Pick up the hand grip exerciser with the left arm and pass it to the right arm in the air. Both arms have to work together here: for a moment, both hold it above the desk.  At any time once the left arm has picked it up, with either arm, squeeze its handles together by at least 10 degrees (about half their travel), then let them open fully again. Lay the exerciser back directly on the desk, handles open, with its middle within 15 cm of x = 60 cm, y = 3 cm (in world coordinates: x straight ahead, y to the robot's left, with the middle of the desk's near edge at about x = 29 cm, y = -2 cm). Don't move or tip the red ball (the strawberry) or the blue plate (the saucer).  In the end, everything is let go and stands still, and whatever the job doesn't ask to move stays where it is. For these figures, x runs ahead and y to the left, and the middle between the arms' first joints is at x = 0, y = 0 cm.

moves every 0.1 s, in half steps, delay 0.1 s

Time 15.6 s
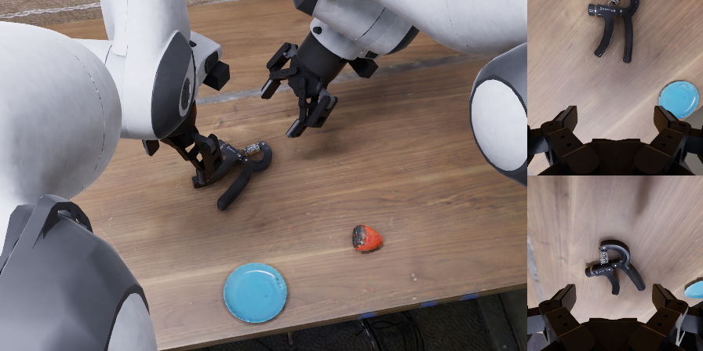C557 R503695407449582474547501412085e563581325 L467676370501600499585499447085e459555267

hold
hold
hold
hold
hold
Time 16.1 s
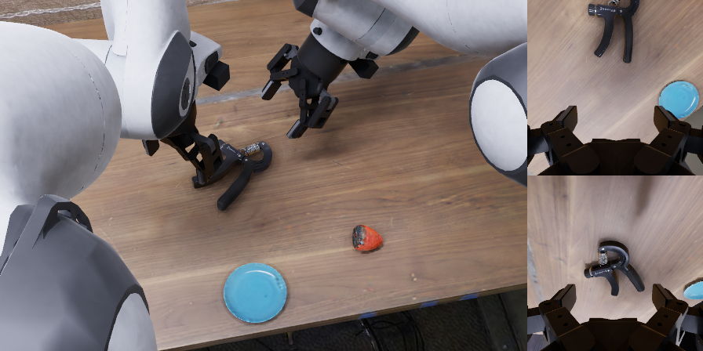C557 R503696407449582474547501412085e563582325 L467676370501600499585499447085e459555267

hold
hold
hold
hold
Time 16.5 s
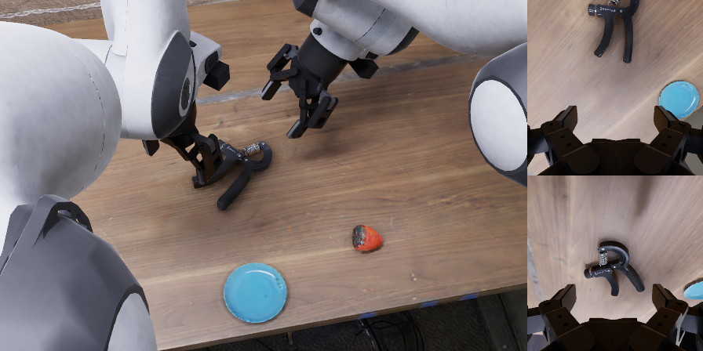C557 R503696407449582474547501412085e563582325 L467676370501600499585499447085e459555267

hold
hold
hold
hold
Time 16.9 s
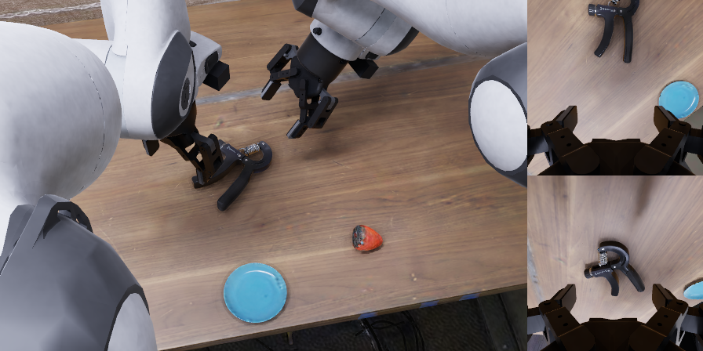C557 R503696407449582474547501412085e563582325 L467676370501600499585499447085e459555267

done
